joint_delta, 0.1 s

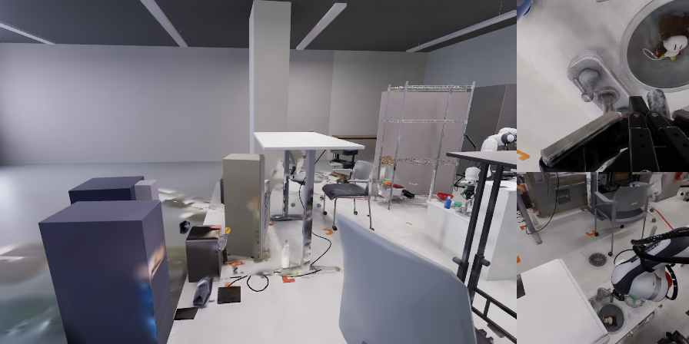R joints -1 77 15 -88 38 176 -94, 626 139 117, 19 30 -94, -85 53 0, 0. Camera 2762 2234 971, -4 -97 -24, -100 5 0

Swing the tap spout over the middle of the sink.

R486480524460506519488500
